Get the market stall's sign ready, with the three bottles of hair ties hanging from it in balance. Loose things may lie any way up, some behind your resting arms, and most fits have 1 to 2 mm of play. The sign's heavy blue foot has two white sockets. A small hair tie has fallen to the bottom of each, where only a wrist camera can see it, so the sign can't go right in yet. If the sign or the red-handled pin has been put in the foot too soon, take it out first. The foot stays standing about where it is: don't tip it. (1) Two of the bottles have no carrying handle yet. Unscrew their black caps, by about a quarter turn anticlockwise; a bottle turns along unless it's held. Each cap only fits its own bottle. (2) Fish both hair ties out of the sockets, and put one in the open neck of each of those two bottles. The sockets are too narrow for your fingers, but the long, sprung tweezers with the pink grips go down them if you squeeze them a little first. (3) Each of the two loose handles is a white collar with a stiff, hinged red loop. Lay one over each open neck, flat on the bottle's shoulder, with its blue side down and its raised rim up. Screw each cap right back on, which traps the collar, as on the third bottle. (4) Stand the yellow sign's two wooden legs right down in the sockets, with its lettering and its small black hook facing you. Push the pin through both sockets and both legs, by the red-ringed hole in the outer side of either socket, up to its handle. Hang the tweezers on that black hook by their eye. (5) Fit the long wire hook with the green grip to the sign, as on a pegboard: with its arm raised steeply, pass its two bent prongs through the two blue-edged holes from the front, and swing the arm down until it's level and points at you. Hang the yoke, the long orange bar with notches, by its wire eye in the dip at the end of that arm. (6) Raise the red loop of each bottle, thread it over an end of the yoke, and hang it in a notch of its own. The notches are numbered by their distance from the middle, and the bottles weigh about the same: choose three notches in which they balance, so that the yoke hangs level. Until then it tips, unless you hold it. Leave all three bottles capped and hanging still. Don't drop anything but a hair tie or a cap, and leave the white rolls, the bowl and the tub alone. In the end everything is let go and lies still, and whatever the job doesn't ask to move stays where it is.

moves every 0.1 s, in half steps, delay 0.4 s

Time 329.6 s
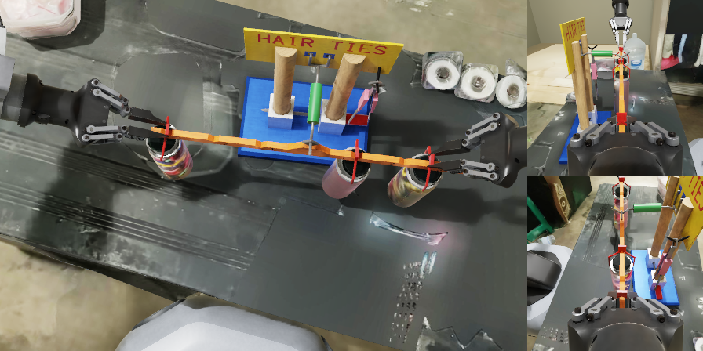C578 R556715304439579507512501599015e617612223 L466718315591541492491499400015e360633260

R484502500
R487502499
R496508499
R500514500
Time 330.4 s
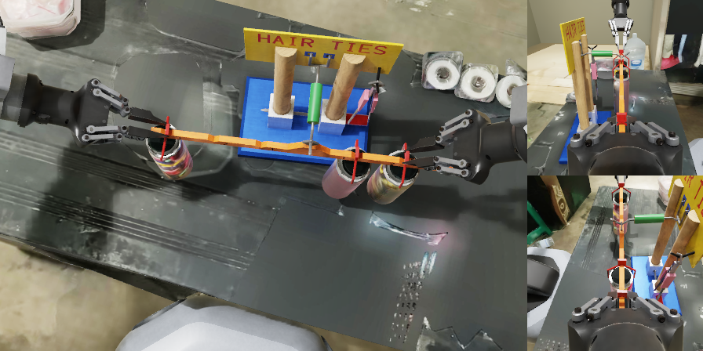C578 R547716305439579507512500599015e616613225 L466718315591541492491499400015e360633260

R504510499
R504506499
R503506497
R503506497
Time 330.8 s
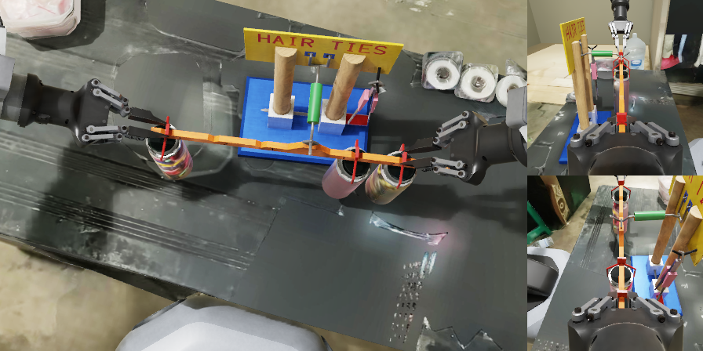C578 R547718305439579507512500599015e615613226 L466718315591541492491499400015e360633260

R503506497
R503506497
R503504497
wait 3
R500500500500500500522 L500500500500500500521
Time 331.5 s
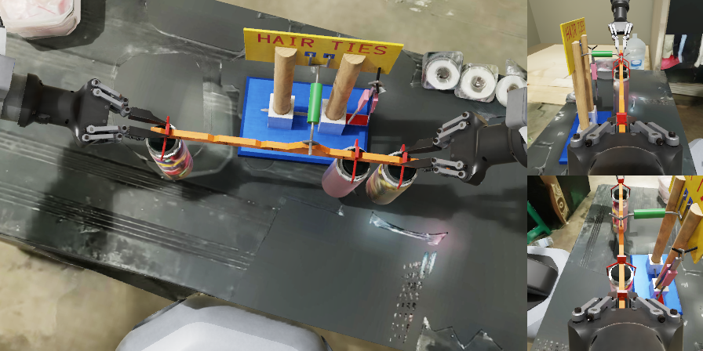C578 R548718305439579507512500599015e615614226 L466718315591541492491499400015e360633260

R498498501500500500522 L500500500500500500521
R498498501500500500519 L500500500500500500518
R499496502500500500506 L498500501500500500506
R511464501 L482474501
R522434498 L466448503
R528414505 L457436508
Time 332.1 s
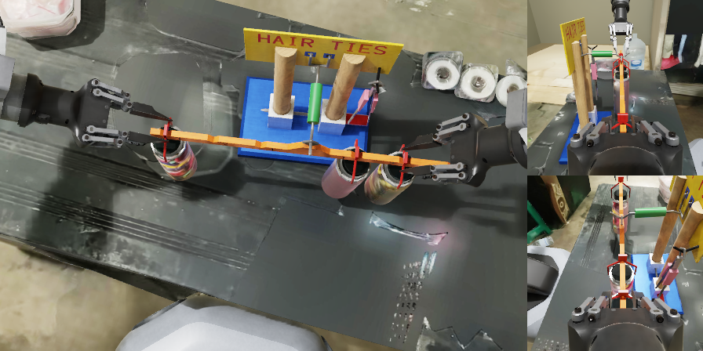C578 R548719305439579507512501599033e615613226 L466718315591541492491499400032e360633260

R524412504 L460436505
R526412503 L456436506
R528414505 L454438506
R516446506 L472462506
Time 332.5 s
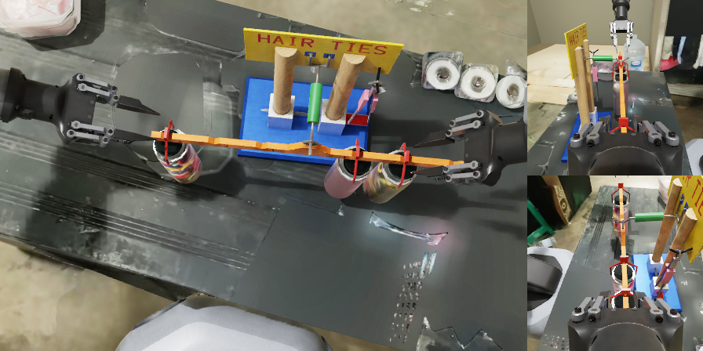C578 R551711304440579506512502599036e617610223 L461712315591541492492498400036e357628258

R502478506 L495486504
R496494499 L504496499
R498494501 L504496499
R499496502 L502496499
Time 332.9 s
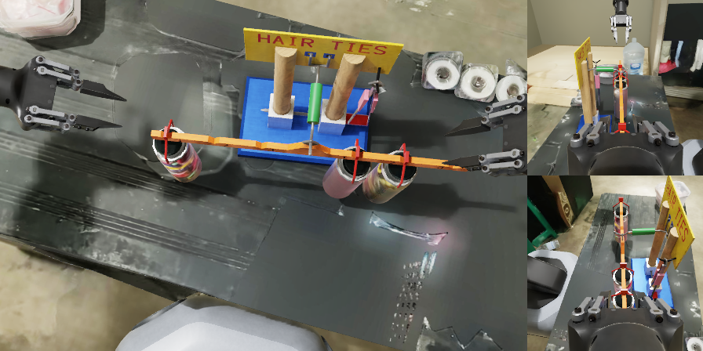C578 R557696304440579506512501599036e619605217 L453701316591542492492499400036e353619256

R497496503 L502496499
R497494503
R497494503
R497496503
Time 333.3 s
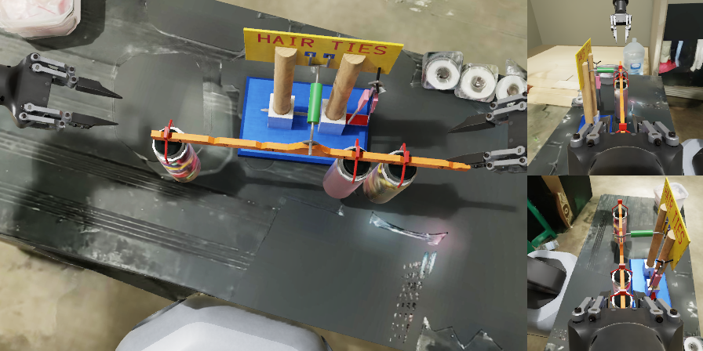C578 R557695304440579507512501599036e619605216 L452700316591541492492499400036e353618255

R497496503
R497494503
R497494503
R497496503
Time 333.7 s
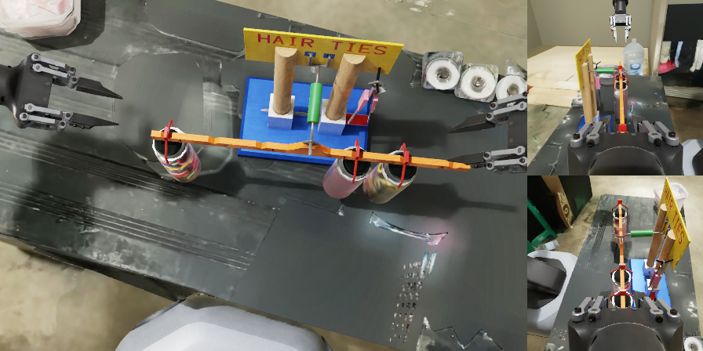C578 R557695304440579507512501599036e619605216 L452700316591541492491499400036e353618255

R497496503
R497494503
R497494503
R497496503
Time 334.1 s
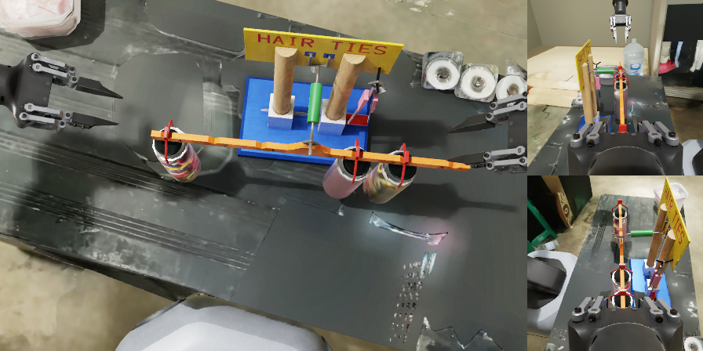C578 R557695304440579507512501599036e619605216 L452700316591541492491499400036e353618255

R497496503
R497494503
R497494503
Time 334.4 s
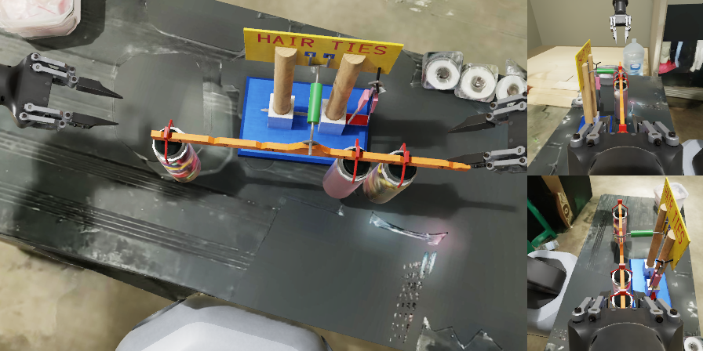C578 R557695304440579507512501599036e619605216 L452700316591541492491499400036e353618255

R497496503
R497496503
R497494503
R497494503
R497496503
R497496503
R497494503
R497494503
R497496503
R497496503
R497494503
R497494503
R497496503
R497496503
R497494503
done
